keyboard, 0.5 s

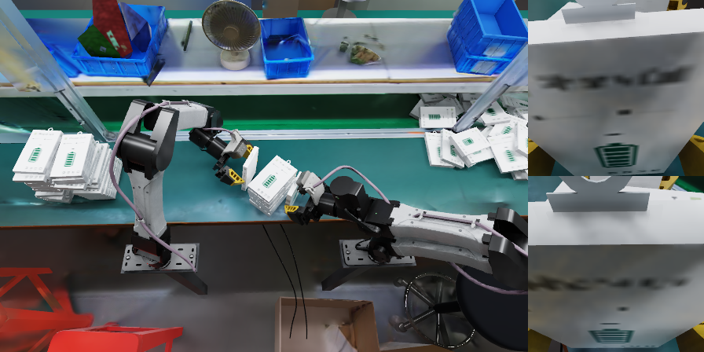R 104 761 343, -76 49 43, 49 0 87, 77. L -35 765 431, 81 40 -43, -45 -6 -89, 78. Camera 843, 2 88 47, 100 -2 0

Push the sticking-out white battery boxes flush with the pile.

R> a1 f2 s2 x17 L> f1 k1 x18
